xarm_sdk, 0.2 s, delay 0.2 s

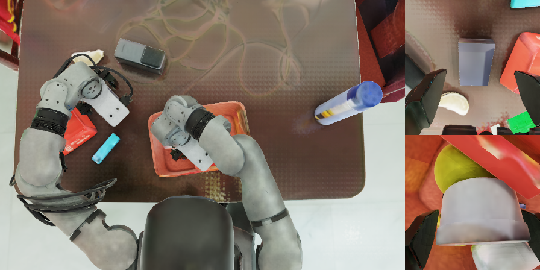R 225 6 62, -3 -37 -93, -70 67 -24, 82. L 316 244 91, 0 7 -100, -73 68 4, 74. Camera 144 4 849, 12 -1 -99, 3 -100 1
right.set_servo_cartesian([224.6, 5.9, 62.4, -165.7, -16.3, -137.7])
right.set_gripper_position(850)
left.set_servo_cartesian([316.5, 244.2, 90.5, 177.5, 2.8, -133.0])
left.set_gripper_position(765)

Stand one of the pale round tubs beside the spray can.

right.set_servo_cartesian([224.3, 4.9, 63.1, -165.8, -16.3, -137.8])
right.set_gripper_position(416)
left.set_servo_cartesian([316.6, 243.8, 90.5, 177.5, 2.9, -133.1])
left.set_gripper_position(764)
